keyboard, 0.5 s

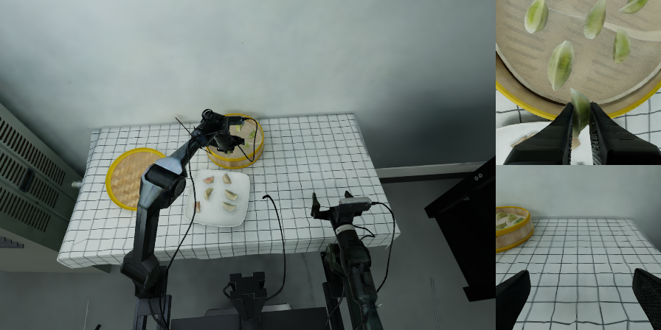R 257 758 376, -5 27 96, 100 -1 6, 99. L -87 809 606, 10 97 23, 99 -9 -6, 13. Camera 916, -1 83 55, 100 2 0

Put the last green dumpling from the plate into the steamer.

L> d8 f35 w17 e2 x5
